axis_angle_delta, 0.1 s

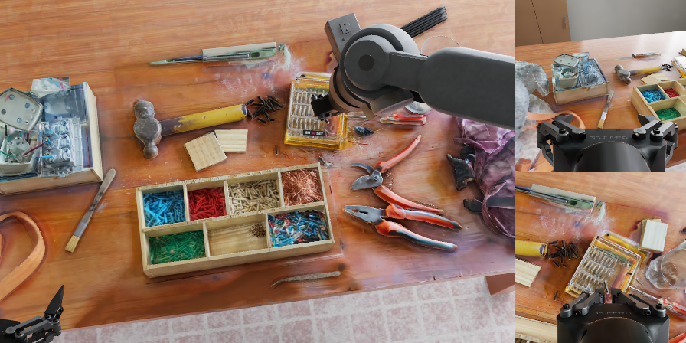R 547 -133 54, 26 6 -96, 22 -98 0, 11. L 304 335 159, 79 -22 -57, -26 -96 1, 102. Camera 107 45 986, 35 -5 -93, -13 -99 0

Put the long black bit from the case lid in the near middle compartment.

right position: 0.1 0.3 -1.4; rotation: 0.13 0.14 0.98 1.4; gripper: 1.2
